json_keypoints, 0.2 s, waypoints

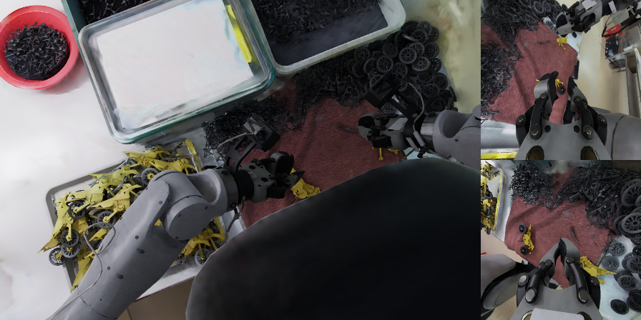R 280 -277 94, 43 48 -76, 37 -87 -34, 0. L 247 -104 146, -5 -87 -49, -78 -26 56, 17. Camera 194 29 944, 14 -6 -99, -37 -93 0
{"right": {"points": [228.0, -334.7, 185.5, 276.1, -268.1, 97.5, 283.5, -285.5, 90.7]}, "left": {"points": [253.7, 0.7, 204.3, 232.8, -108.9, 156.4, 261.7, -99.2, 135.7]}}

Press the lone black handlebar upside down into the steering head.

{"right": {"points": [232.1, -330.4, 188.1, 271.1, -263.9, 94.6, 286.4, -293.1, 86.4]}, "left": {"points": [260.0, 1.1, 202.1, 229.9, -103.8, 148.7, 261.7, -96.5, 129.8]}}
